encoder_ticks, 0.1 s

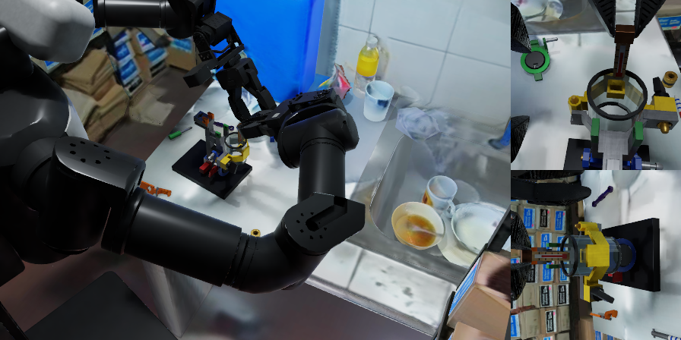R joints -66 -53 68 -96 139 -17 -65, 446 -74 217, -15 80 -58, -98 -17 2, 12. L joints -77 22 -83 -57 -16 -43 -48, 534 -48 143, 4 -58 -82, -19 80 -57, 62. Camera -143 -708 1068, 46 46 -76, 71 -70 0
1300,1440,2822,952,3631,1856,1313,12,1173,2295,1105,1401,1865,1560,1502,62

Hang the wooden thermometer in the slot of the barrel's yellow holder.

1302,1440,2824,954,3632,1859,1314,0,1173,2295,1105,1401,1865,1560,1502,62
